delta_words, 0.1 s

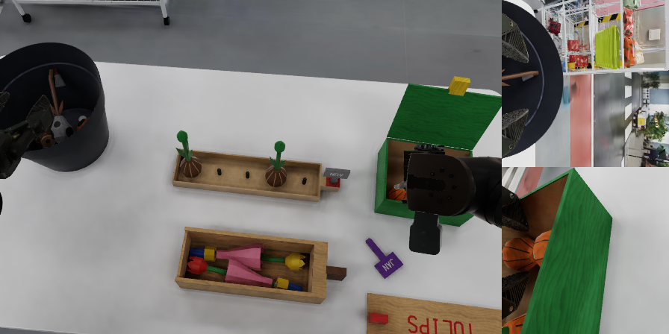R 385 802 377, 50 76 42, -87 42 27, 51. L -378 619 427, 7 35 94, 100 1 -8, 59. Camera 831, 0 90 43, 100 0 0

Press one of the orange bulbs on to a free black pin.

R down 3 away 1 tipaway 0 close 1 L open 1
